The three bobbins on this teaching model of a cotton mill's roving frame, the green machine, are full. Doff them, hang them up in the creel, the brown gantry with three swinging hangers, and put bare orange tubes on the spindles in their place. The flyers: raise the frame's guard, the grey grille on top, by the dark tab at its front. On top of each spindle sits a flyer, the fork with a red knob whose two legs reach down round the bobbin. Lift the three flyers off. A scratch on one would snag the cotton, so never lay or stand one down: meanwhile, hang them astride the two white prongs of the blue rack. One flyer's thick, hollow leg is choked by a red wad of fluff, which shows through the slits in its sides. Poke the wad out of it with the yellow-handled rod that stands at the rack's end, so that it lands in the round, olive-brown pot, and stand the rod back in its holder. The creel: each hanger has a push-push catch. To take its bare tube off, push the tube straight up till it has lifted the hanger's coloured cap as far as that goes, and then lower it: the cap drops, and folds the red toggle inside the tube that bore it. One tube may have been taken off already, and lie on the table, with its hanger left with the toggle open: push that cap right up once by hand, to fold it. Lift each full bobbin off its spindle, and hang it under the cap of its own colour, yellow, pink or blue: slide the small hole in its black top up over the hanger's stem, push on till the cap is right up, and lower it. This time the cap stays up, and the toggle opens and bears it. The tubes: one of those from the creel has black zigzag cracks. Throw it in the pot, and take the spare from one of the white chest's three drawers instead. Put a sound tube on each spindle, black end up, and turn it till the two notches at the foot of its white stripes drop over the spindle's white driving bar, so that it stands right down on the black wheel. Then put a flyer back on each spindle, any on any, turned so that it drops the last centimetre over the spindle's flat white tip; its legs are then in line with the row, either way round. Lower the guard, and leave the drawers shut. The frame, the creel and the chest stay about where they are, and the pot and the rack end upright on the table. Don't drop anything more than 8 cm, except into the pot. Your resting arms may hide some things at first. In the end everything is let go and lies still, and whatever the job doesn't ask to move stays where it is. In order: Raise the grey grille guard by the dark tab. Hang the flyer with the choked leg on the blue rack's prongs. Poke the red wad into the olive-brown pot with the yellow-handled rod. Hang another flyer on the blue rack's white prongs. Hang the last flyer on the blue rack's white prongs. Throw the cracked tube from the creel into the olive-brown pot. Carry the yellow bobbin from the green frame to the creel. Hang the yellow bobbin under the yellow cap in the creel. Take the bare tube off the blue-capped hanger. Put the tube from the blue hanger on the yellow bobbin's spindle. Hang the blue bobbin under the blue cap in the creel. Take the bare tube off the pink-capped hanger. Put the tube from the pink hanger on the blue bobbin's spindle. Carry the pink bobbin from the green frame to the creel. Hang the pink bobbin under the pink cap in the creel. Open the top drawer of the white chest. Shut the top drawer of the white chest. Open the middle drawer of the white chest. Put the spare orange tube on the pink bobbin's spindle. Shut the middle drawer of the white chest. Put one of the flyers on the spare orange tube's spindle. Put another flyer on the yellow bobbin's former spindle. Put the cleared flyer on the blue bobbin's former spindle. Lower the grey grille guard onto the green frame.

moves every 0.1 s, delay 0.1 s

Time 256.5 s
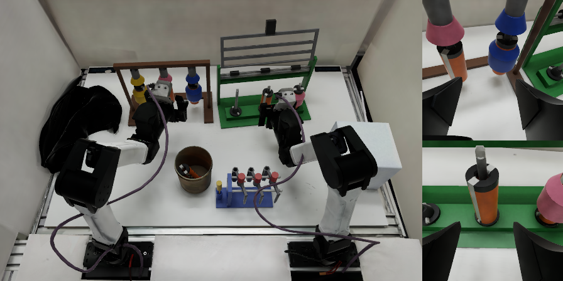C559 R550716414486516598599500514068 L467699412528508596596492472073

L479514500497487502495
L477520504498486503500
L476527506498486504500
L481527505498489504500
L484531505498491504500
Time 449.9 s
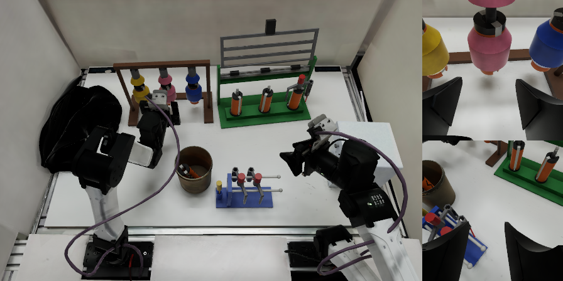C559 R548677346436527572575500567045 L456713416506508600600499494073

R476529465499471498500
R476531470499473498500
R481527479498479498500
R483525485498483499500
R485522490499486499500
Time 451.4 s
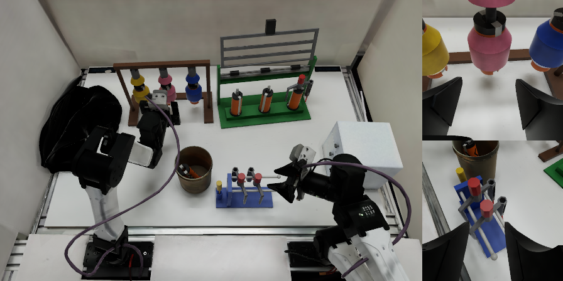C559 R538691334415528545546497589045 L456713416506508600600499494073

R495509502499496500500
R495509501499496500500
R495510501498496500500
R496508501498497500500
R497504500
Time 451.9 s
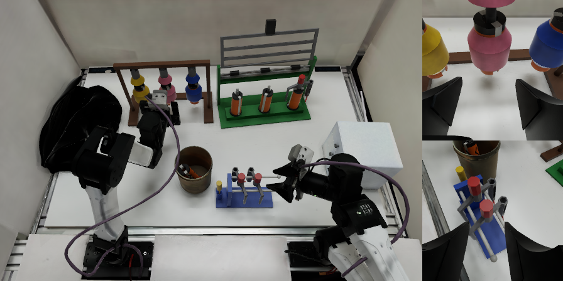C559 R537693335414529543545499589045 L456713416506508600600499494073

R498500499
R498499499
hold
hold
hold
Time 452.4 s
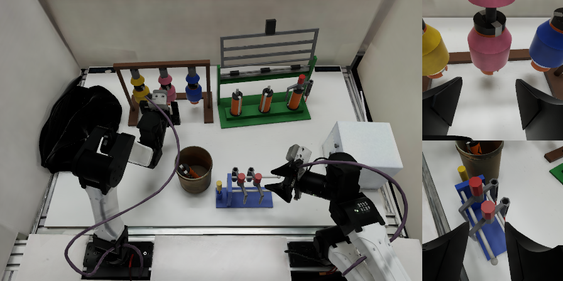C559 R537693335413528541543498590045 L456713416506508600600499494073

hold
R499502505499503500500
R497504510498506499500
R490506514498506499500
R486506517497506499500
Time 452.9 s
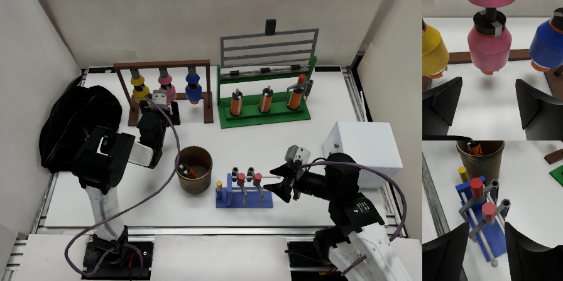C559 R535693335413528541542497591045 L456713416506508600600499494073

R489505516498506500500
R491504515499505501500
R492501513501504501500
R492500511501503501500
R493503509
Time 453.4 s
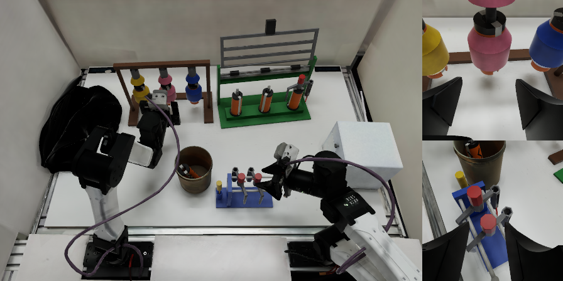C559 R530696337413530540541498591045 L456713416506508600600499494073

R497505507500503501500
R498506506500503501500
R499507505
R499507505
R499506505
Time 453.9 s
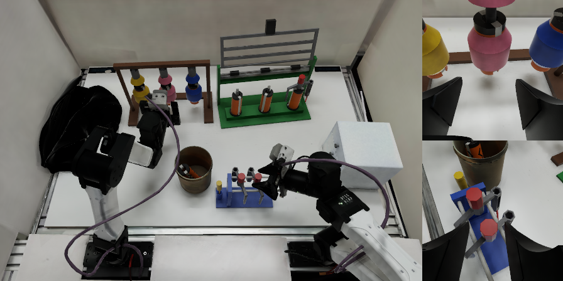C559 R528699338413529540541498591045 L456713416506508600600499494073

R500503505
R500500505
R501499505
R501500505
R501500504
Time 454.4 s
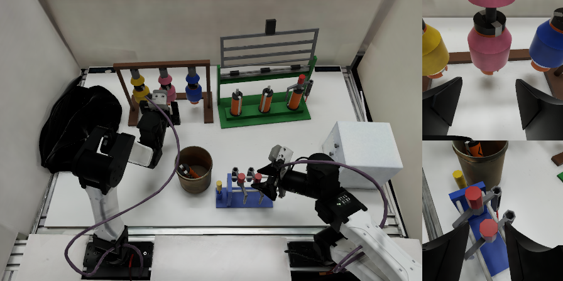C559 R528700338413529540541497591045 L456713416506508600600499494073

R501500503
R501500502499501501460
R500500501500500501460
R500500501500500500467
R500500500500500500482
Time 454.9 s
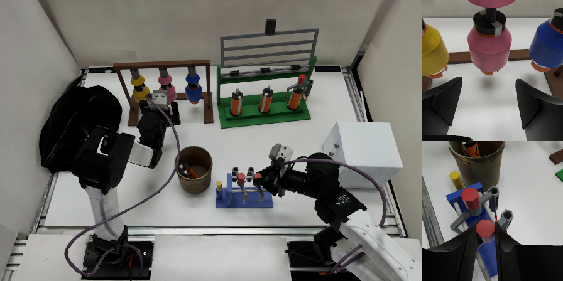C559 R528700339414529542543499590020 L456713416506508600600499494073

R501500500500500500482
R501500500500500500482
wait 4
R500494500
R501488500499501500490
R500474500
R500459499500500500490
R500445501
R501440501
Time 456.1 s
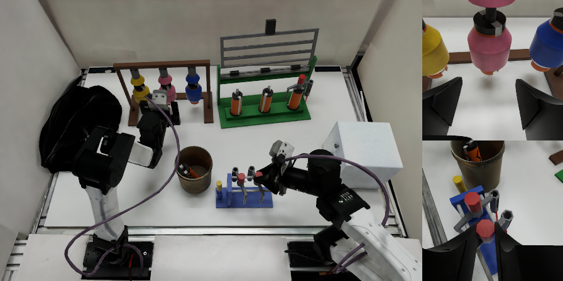C559 R528692339414529542543499590020 L456713416506508600600499494073

R503447502499503499490
R505456502497504498490
R513468512496513498490
R521475522497521498490
R526479531497527498490
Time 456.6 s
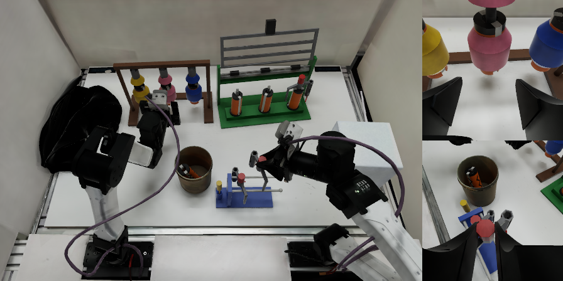C559 R529675342417529547549499587020 L456713416506508600600499494073

R528479538498530499490
R526476544500532500490
R524476548501533500490
R521476550502533501490
R520473553505533502490
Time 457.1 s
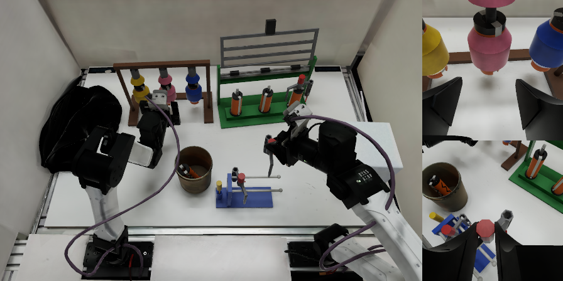C559 R538673356439536570575501566020 L456713416506508600600499494073

R514472539507525502490
R512467539509524503490
R511461542510525504490
R508463536509520504490
R509466540509522504490
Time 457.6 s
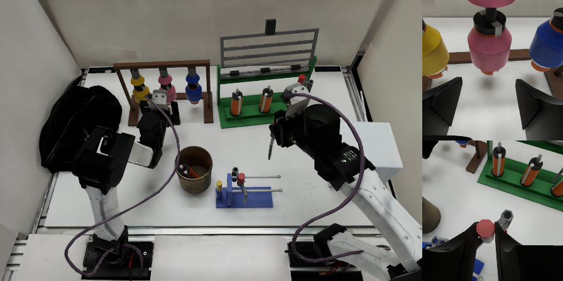C559 R541672370461539584590498543020 L456713416506508600600499494073

R510467541509523504490
R508466534509519504490
R508466538509521504490
R510466540509524504490
R508466533509520504490
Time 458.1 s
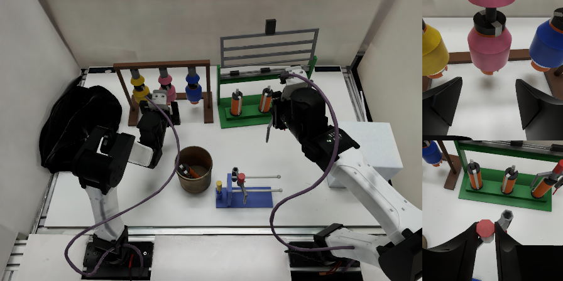C559 R544670382480538590597497522020 L456713416506508600600499494073

R509468536509522504490
R512470537509524504490
R514468543509528504490
R515471547509530503490
R517476544509531503490
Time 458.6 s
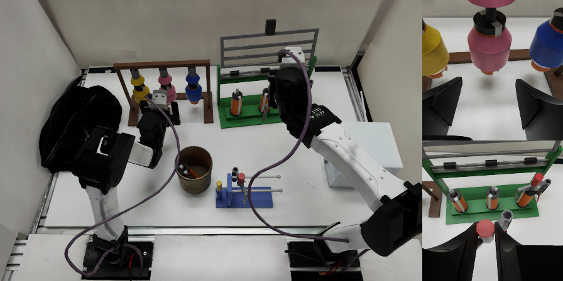C559 R545666398504535593600496497020 L456713416506508600600499494073

R520479541508532503490
R522482538508533503490
R523486536508533502490
R522495533507533501490
R520501528506532501490
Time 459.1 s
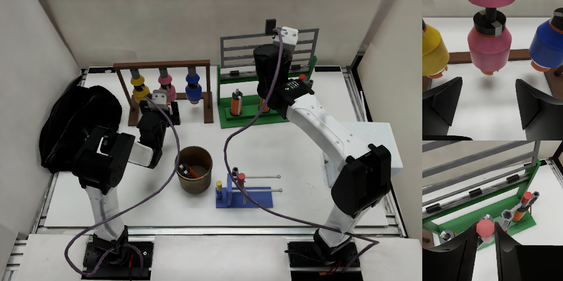C559 R547665415532530590594499466020 L456713416506508600600499494073

R519499518505526501490
R517500511504521500490
R516498506503518499490
R513495507504516499490
R510497507503514499490
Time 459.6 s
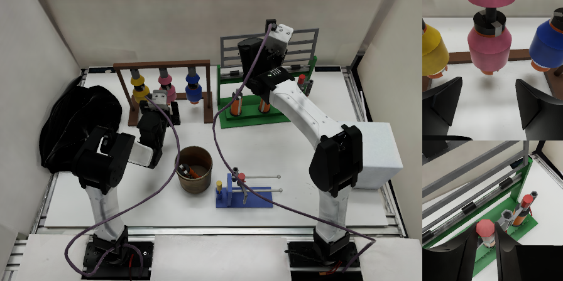C559 R548670423549529582586502448020 L456713416506508600600499494073

R511499503502512498490
R510498500500510497490
R509495499500508497490
R508493500500507497490
R508495500500506496490
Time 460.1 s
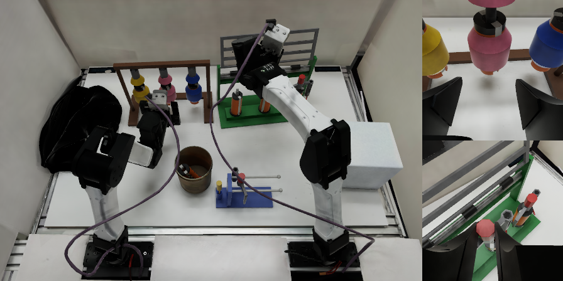C559 R548674426553531579583501444020 L456713416506508600600499494073

R507496500499505496490
R508496498500505496490
R508492497501505497490
R509490496501505497490
R509489496501505497490
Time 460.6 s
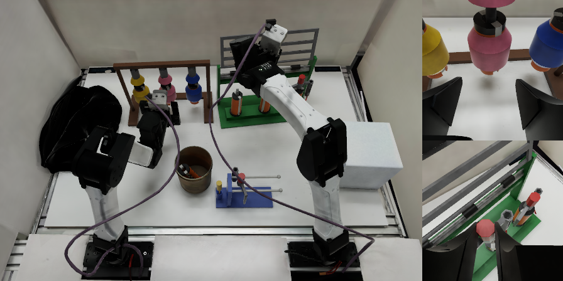C559 R547676426554532578583499444020 L456713416506508600600499494073

R509489496501505497490
R509489497502505497490
R508490497502505498490
R506494498501504498490
R504496499
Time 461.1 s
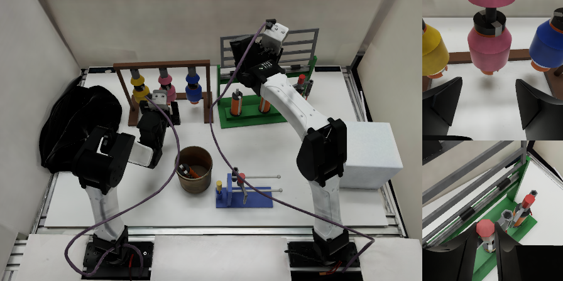C559 R549673426557530577581498441020 L456713416506508600600499494073

R502499499
R501503500
R500503500
R500503500
R499503500
R499502500
R499502500
R499502500
R499502500
R499502500
R499502500
R499502500
R499502500
R499502500
R499502500
R499502500
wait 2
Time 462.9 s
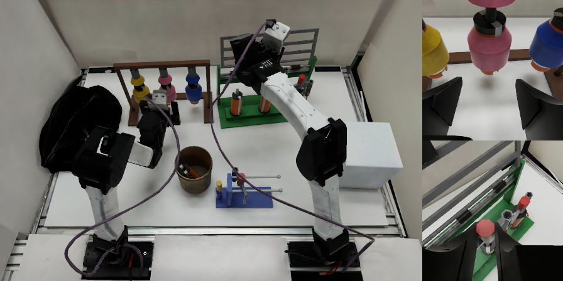C559 R550673425559529576579497439020 L456713416506508600600499494073

hold
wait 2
R500504501
R501508501501501501490
R501515501
R500516502
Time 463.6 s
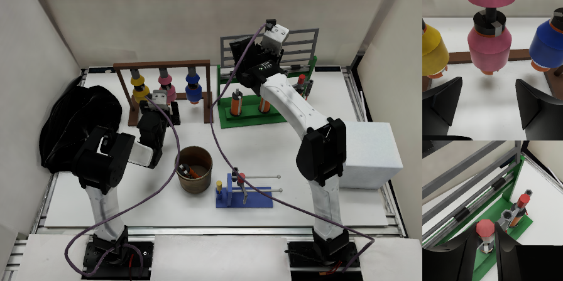C559 R550677425559530575579495439020 L456713416506508600600499494073

R500509503503500502490
R500503503504500503490
R499498504506500503490
R500500503505500503490
R500499502505500503490
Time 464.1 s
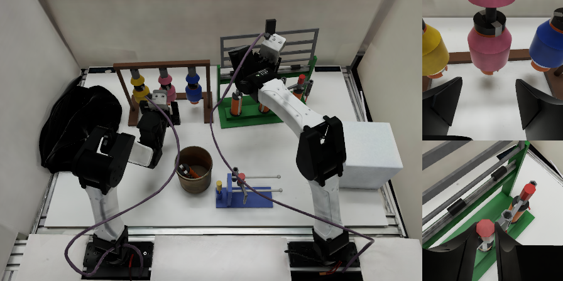C559 R550685425559531574579493439020 L456713416506508600600499494073

R500493502505500503490
R500492503506500503490
R500492502506500503490
R501494502505500503490
R501491501505500502490
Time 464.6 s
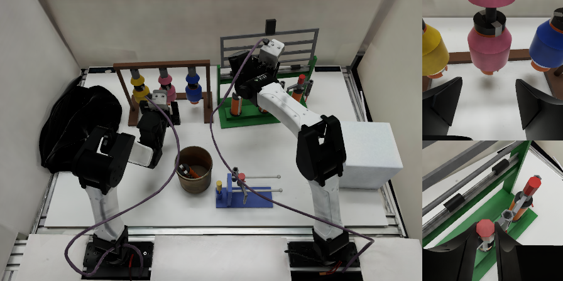C559 R550689425559531575579494439020 L456713416506508600600499494073

R501488501504500502490
R501488500504500502490
R501487499503500501490
R501487499503500501490
R501487499503500501490
R501487499503500501490
R501487499503500501490
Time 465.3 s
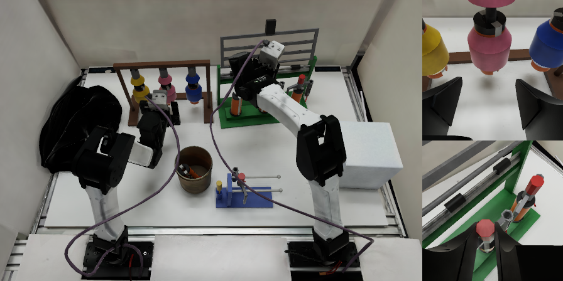C559 R550689426559530575579496439020 L456713416506508600600499494073

R501487499
R501488499
R501491500
R501496500
hold
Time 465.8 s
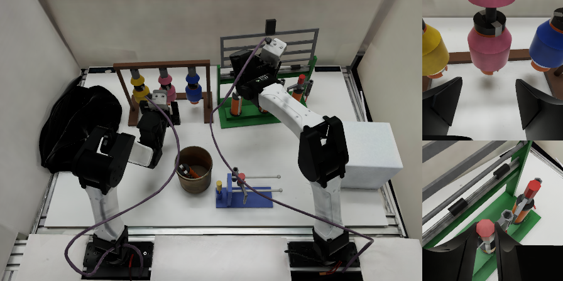C559 R550685426558529576579499439020 L456713416506508600600499494073

R501503500
R501503500
R500502500
R500502500
R500502500
R500502500
R500502500
R500502500
R500502500
R500502500
R500502500
R500502500
R500502500
R501505500
R501508500
R501511500
R501514500
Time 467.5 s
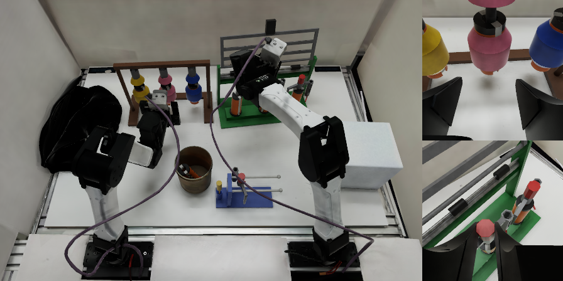C559 R550686425559529576579498439020 L456713416506508600600499494073

R500514501
R500514502
R499514503
R500515502
R500516501
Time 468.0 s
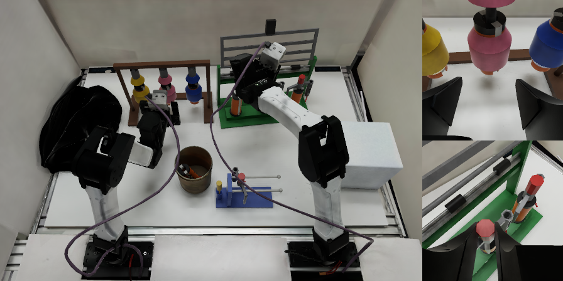C559 R550689426558528576579499439020 L456713416506508600600499494073

R500518501
R499520500
R499520500
R499517500
R500516500
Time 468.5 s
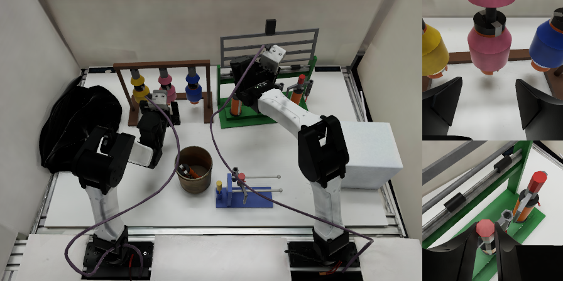C559 R550691426558528576579500439020 L456713416506508600600499494073

R500515500
R500515500
R499514500
R499514500497500499490
R500514500497500499490
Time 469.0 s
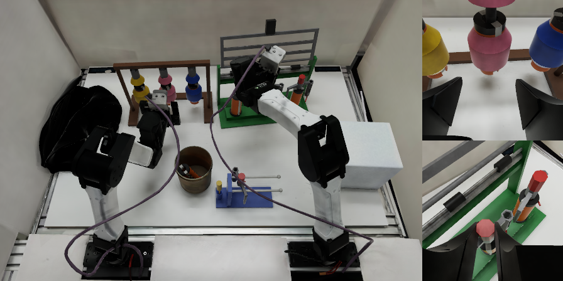C559 R550692426558528576579501439020 L456713416506508600600499494073

R500512500
R500510499
R500505499
R500502499
R500503499
